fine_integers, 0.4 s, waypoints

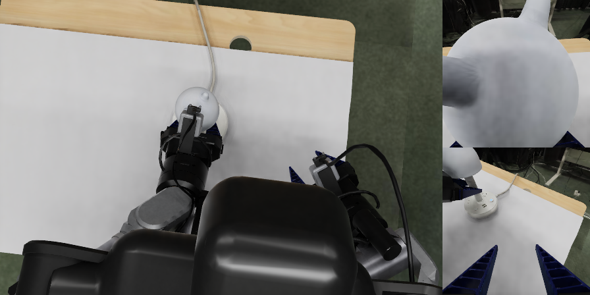R 290 -117 149, 65 51 -56, 62 -78 1, 60. L 369 106 112, 85 -5 -53, -6 -100 0, 47. Camera 50 21 1586, 17 2 -99, 12 -99 0
29013,-11683,14923,-23922,-8368,-12736,5986,36868,10566,11151,27200,-836,15147,4653

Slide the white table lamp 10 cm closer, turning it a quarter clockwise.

28925,-11612,14825,-23905,-8390,-12698,5979,36989,10592,11184,27265,-752,15140,0
